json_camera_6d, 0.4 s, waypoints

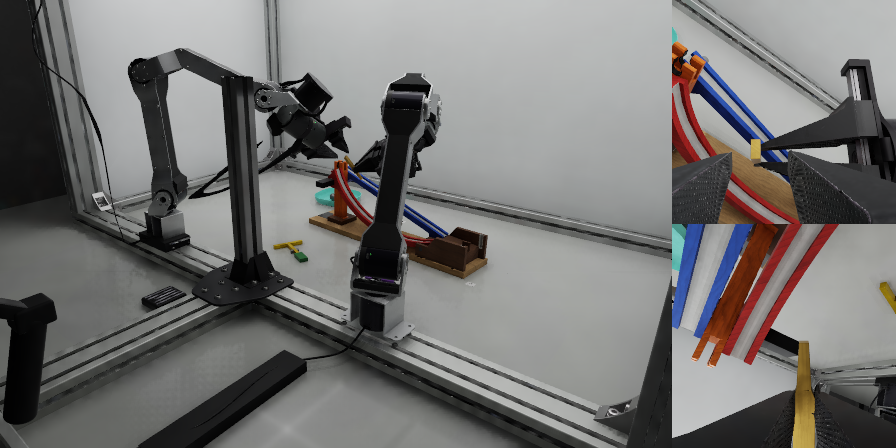R 54 -136 1217, -79 36 50, -22 60 -77, 11. L 10 -169 1187, 60 29 74, 79 -35 -50, 33. Camera 500, 0 -93 -36
{"right": {"position": [0.054, -0.136, 1.217], "rotation": [0.574, 0.716, 0.398, -0.215, 0.601, -0.770], "gripper": 0.011}, "left": {"position": [0.010, -0.169, 1.187], "rotation": [-0.116, -0.889, 0.444, 0.790, -0.353, -0.501], "gripper": 0.033}}

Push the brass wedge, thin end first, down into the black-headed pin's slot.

{"right": {"position": [0.054, -0.137, 1.217], "rotation": [0.574, 0.715, 0.399, -0.215, 0.602, -0.769], "gripper": 0.000}, "left": {"position": [0.025, -0.159, 1.207], "rotation": [-0.110, -0.889, 0.445, 0.787, -0.351, -0.507], "gripper": 0.032}}
